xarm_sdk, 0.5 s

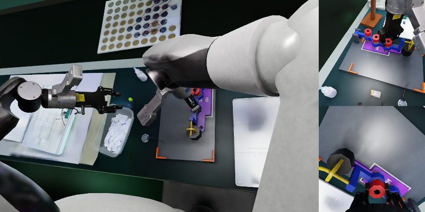R 374 -35 83, 0 -1 -100, 79 62 -1, 30. L 368 208 152, 23 -63 -74, -94 -33 0, 40. Camera 145 -199 773, 29 36 -89, 11 -93 -34
right.set_servo_cartesian([373.9, -35.2, 82.7, -179.6, 0.3, 128.2])
right.set_gripper_position(364)
left.set_servo_cartesian([368.1, 207.5, 151.8, -179.9, -42.3, -70.5])
left.set_gripper_position(491)

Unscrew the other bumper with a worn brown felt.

right.set_servo_cartesian([374.8, -35.4, 83.9, -179.7, -0.2, 180.7])
right.set_gripper_position(0)
left.set_servo_cartesian([368.2, 207.7, 151.9, -180.0, -42.3, -70.5])
left.set_gripper_position(490)
